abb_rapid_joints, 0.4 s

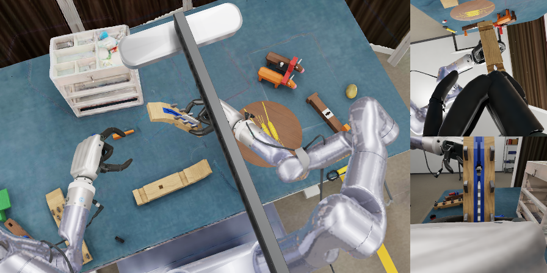R joints 42 -85 14 -107 -47 61 14, 407 -56 184, 7 99 -11, 100 -7 -1, 44, tips -16 93 120, -32 125 143, -31 74 86, -43 74 67, -58 71 57. L joints -56 -68 13 -120 56 81 -14, 376 121 237, 0 -95 -30, 98 -6 18, 57, tips 24 88 128, 45 131 145, 34 77 77, 47 83 63, 62 81 51. Camera -24 59 1262, 33 -12 -94, -35 -94 0
T_ROB_R: MoveAbsJ [42.4,-85.0,14.3,-106.8,-47.2,61.4,14.3], vmax, fine, tool0;
T_ROB_R: g_MoveTo 44.0;
T_ROB_R: Set_thumb [-15.5,93.4,119.7];
T_ROB_R: Set_index [-32.1,125.0,143.5];
T_ROB_R: Set_middle [-31.2,74.1,86.2];
T_ROB_R: Set_ring [-42.6,74.2,67.1];
T_ROB_R: Set_little [-58.4,71.2,57.1];
T_ROB_L: MoveAbsJ [-56.0,-68.2,13.3,-119.5,56.2,81.2,-14.1], vmax, fine, tool0;
T_ROB_L: g_MoveTo 57.3;
T_ROB_L: Set_thumb [24.3,87.7,127.8];
T_ROB_L: Set_index [44.6,131.5,145.0];
T_ROB_L: Set_middle [33.7,76.9,77.0];
T_ROB_L: Set_ring [46.7,83.5,62.6];
T_ROB_L: Set_little [61.6,80.7,51.3];

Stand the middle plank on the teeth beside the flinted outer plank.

T_ROB_R: MoveAbsJ [35.5,-85.1,15.2,-103.3,-62.5,59.1,31.4], vmax, fine, tool0;
T_ROB_R: g_MoveTo 0.0;
T_ROB_R: Set_thumb [-15.7,92.9,120.4];
T_ROB_R: Set_index [-32.1,125.8,143.6];
T_ROB_R: Set_middle [-31.2,74.1,86.0];
T_ROB_L: MoveAbsJ [-58.4,-73.8,7.1,-116.9,53.1,78.8,-20.9], vmax, fine, tool0;
T_ROB_L: g_MoveTo 62.9;
T_ROB_L: Set_thumb [24.1,88.2,127.3];
T_ROB_L: Set_index [44.7,130.7,144.9];
